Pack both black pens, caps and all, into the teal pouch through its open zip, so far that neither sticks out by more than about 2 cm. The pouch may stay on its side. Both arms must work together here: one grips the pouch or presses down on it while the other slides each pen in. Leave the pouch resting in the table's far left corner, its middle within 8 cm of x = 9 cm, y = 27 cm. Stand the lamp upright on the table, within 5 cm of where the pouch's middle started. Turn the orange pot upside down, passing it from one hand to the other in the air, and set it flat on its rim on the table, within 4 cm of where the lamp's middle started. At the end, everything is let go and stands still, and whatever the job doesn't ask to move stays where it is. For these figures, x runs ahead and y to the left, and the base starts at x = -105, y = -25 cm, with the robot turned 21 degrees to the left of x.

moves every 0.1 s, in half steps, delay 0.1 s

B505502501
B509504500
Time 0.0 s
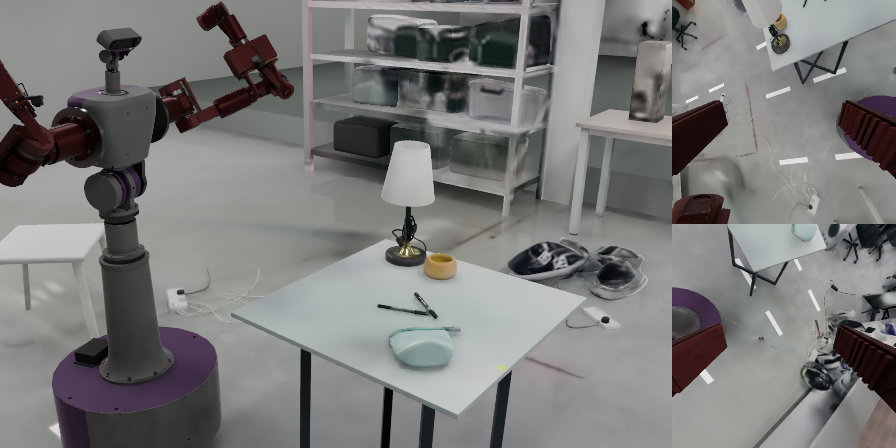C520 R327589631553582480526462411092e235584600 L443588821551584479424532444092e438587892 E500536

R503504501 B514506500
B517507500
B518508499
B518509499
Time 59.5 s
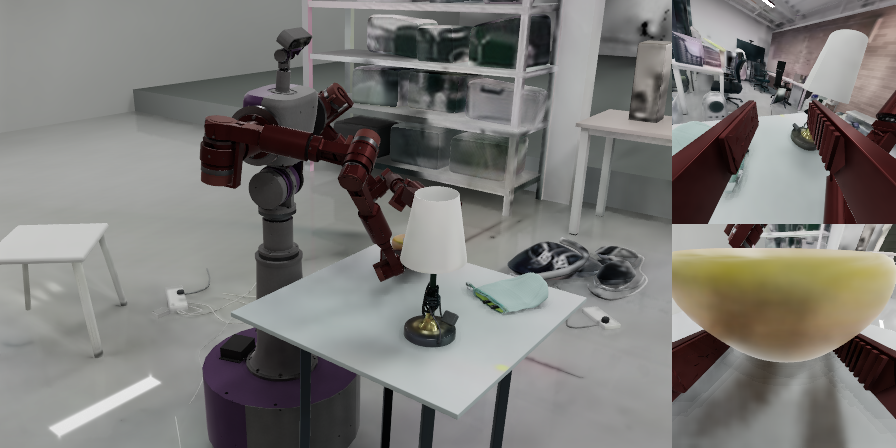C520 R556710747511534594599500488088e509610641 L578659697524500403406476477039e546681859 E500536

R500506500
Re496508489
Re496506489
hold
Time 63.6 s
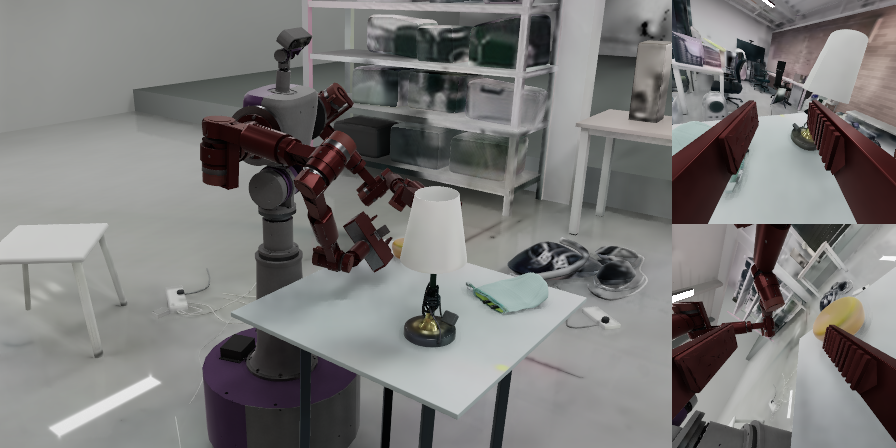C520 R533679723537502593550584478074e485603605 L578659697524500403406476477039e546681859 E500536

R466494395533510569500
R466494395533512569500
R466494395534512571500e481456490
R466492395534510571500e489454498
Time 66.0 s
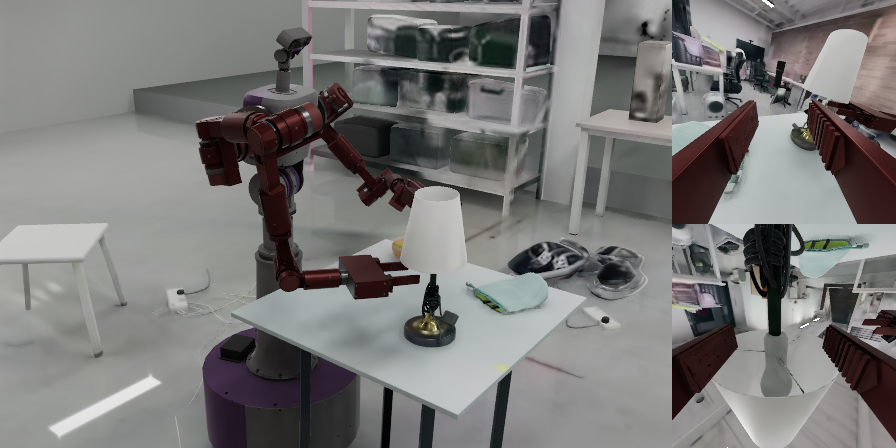C520 R545670622597502522478501597074e463578594 L578659697524500403406476477039e546681859 E500536

hold
hold
hold
R511500500500500500477
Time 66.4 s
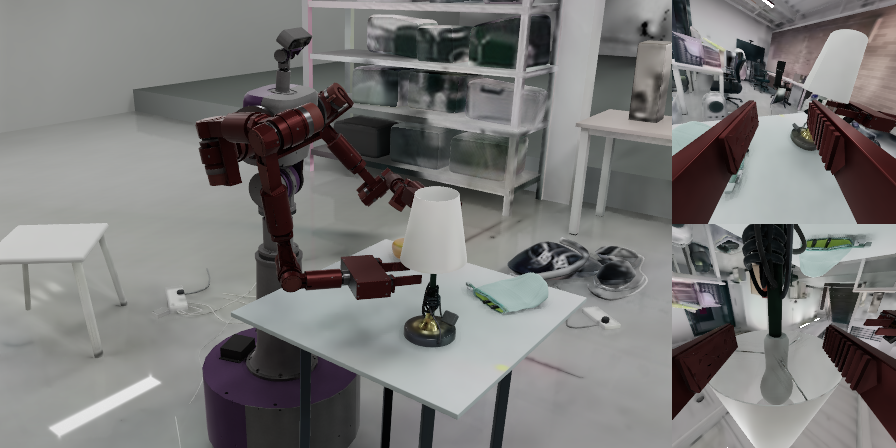C520 R546670622597502522478501598074e464578594 L578659697524500403406476477039e546681859 E500536

R522502500500500500477
R539502500500498500491
R550502502
R549500505
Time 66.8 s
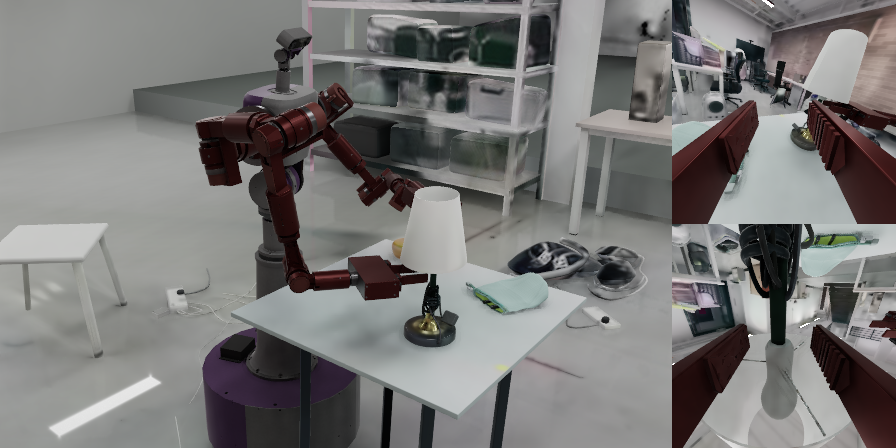C520 R552670622597502523477501597052e466579596 L578659696524500403406476477039e546681859 E500536

R546500508
R537500507
R526500505
R512500504503500501460
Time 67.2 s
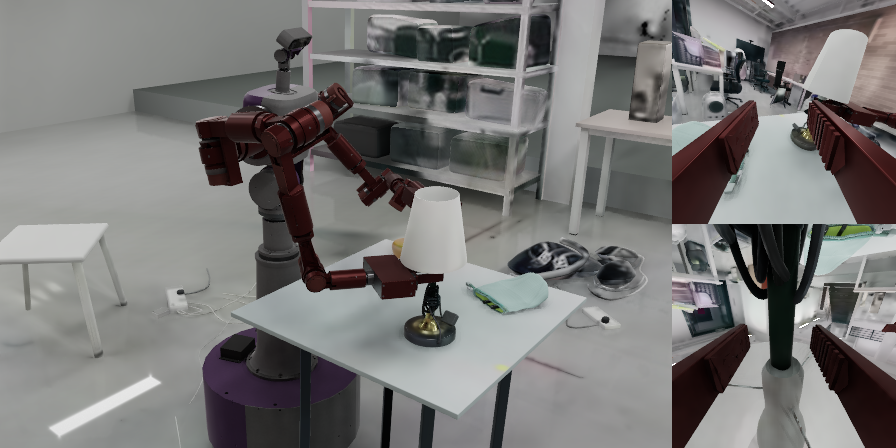C520 R561670623597502523477501597051e470579598 L578659697524500403406476477039e546681859 E500536

R503500503503500501460
R500502500500500500471
R502500499500500500483
R500500500500500500484
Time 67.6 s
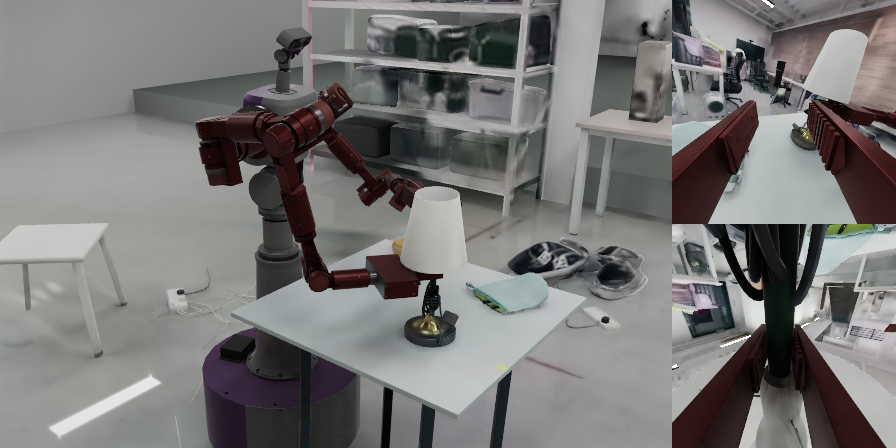C520 R562670624597502523477500597017e471579598 L578659697524500403406476477039e546681859 E500536

R500500500500500500484
R500494500
R500486500
R499474496
R496468491497502499490
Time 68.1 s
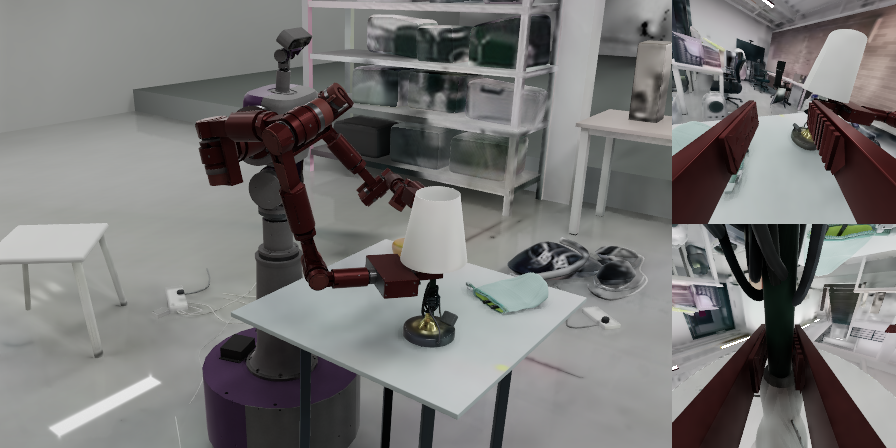C520 R562670624597504523477500597017e470578598 L578659697524500403406476477039e546681859 E500536

R493474471497500499490
R486486454500496500490
R483490444
R482494443499496498490
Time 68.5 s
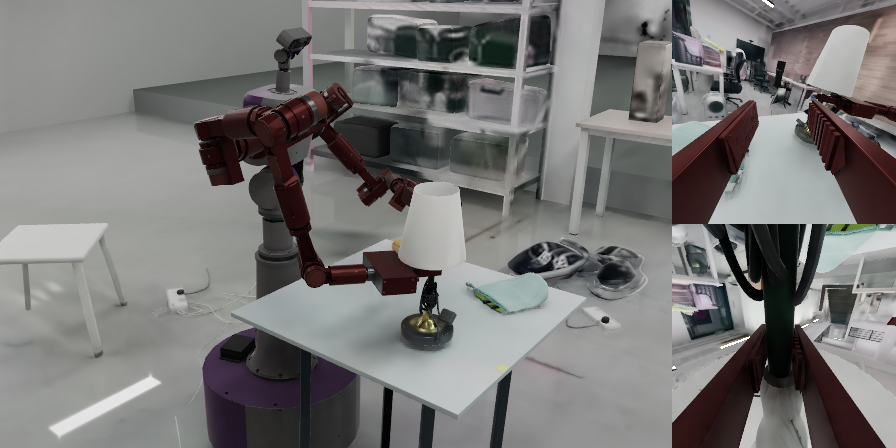C520 R560666617597504524476500597017e467574598 L578659697524500403406476477039e546681859 E500536

R482498449
R484502455500496500490
R492508475e506508500
R498512494e514512503
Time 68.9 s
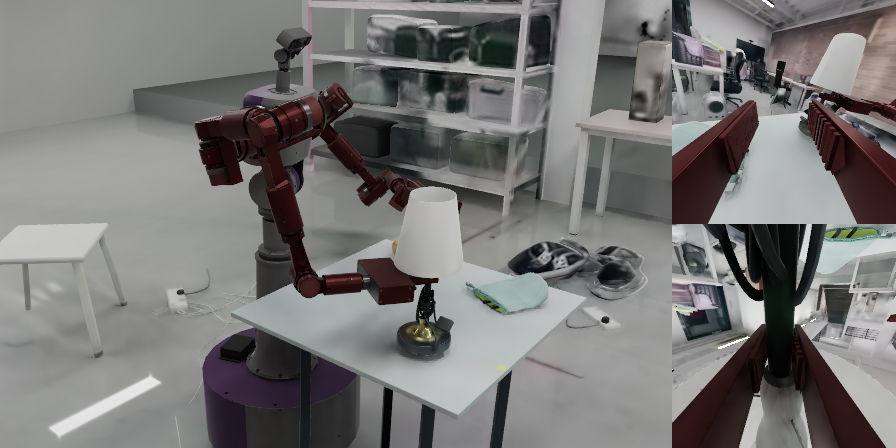C520 R556666607596504527473500596017e464574596 L578659697524500403406476477039e546681859 E500536

R500506500
hold
hold
hold
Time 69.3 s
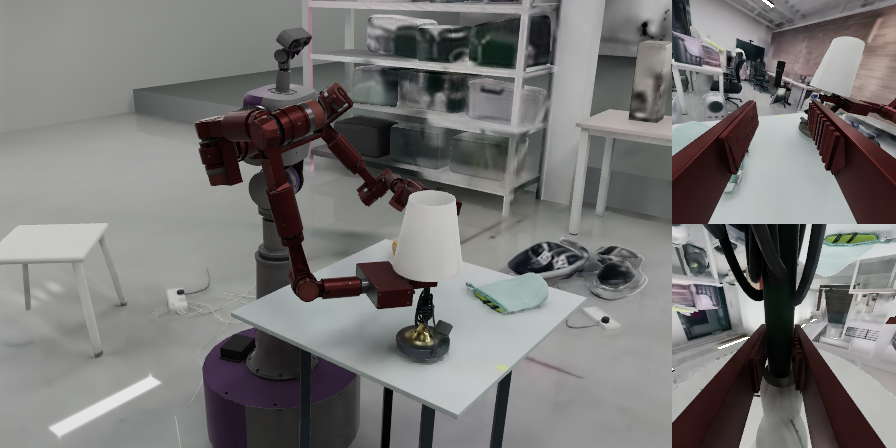C520 R556667606596504527473500596017e465576596 L578659696524500403406476477039e546681859 E500536

R501506502
R501512502
R502516499501500497490
R502516499
R498516501
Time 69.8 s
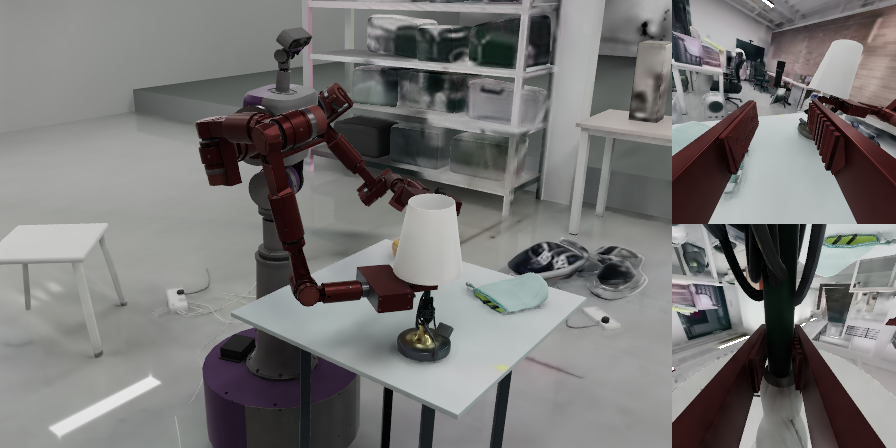C520 R556670606596503527473500596017e466578595 L578659696524500403406476477039e546681859 E500536

R498512501
R500506500498500501534
R502502499498500501534
R502500499500500500520
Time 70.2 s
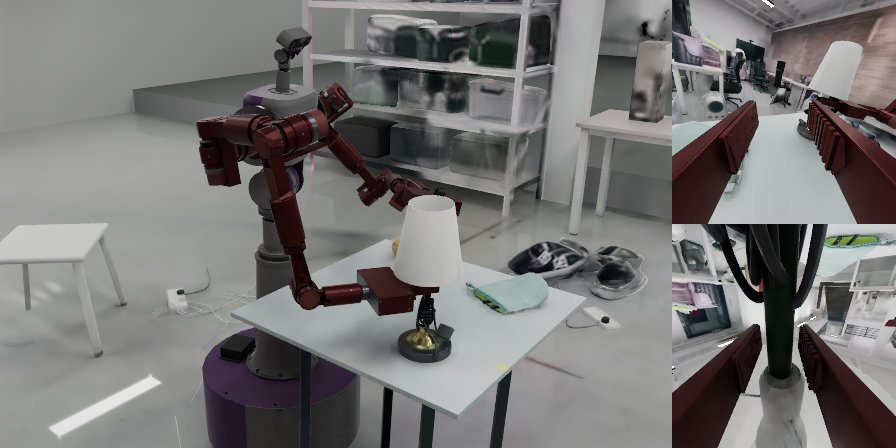C520 R556671606596502527473500596040e466580595 L578659696524500403406476477039e546681859 E500536

hold
R490502497
R481502495
R459502488
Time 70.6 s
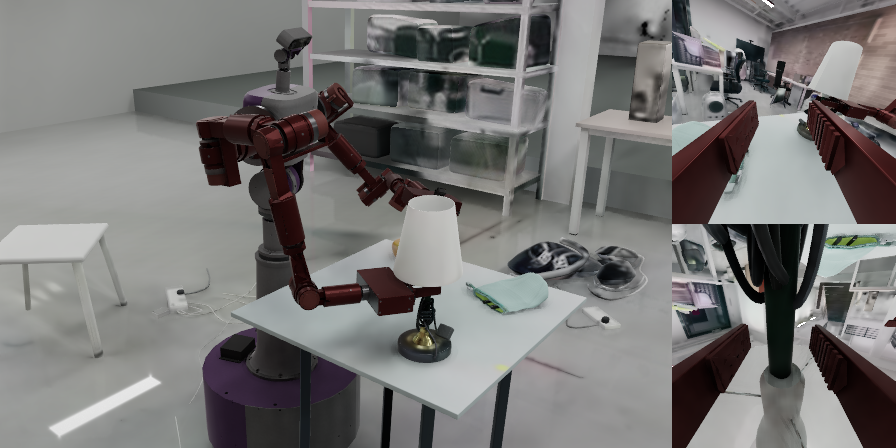C520 R556671606596502527473501596050e466580594 L578659696524500403406476477039e546681859 E500536

R440502483
R427504479
R422502477
R425502478e479500489
